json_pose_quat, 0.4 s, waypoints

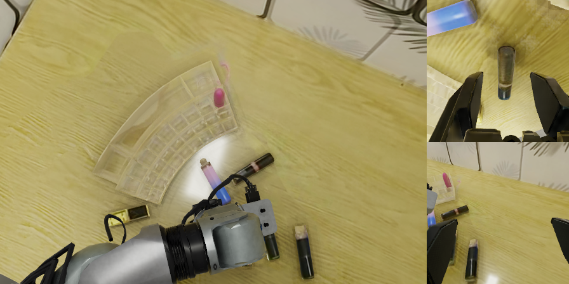R 242 -273 182, 87 41 -27, 41 -91 -6, 82. L 246 -21 51, -9 15 -98, -85 -53 0, 44. Camera 271 -33 746, 16 6 -99, 33 -94 -1
{"right": {"position": [0.242, -0.273, 0.182], "rotation": [0.152, -0.783, -0.149, -0.585], "gripper": 0.082}, "left": {"position": [0.246, -0.021, 0.051], "rotation": [0.043, -0.872, 0.482, 0.075], "gripper": 0.044}}

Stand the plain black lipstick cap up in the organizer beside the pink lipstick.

{"left": {"position": [0.243, -0.019, 0.013], "rotation": [0.037, -0.874, 0.479, 0.077], "gripper": 0.043}}
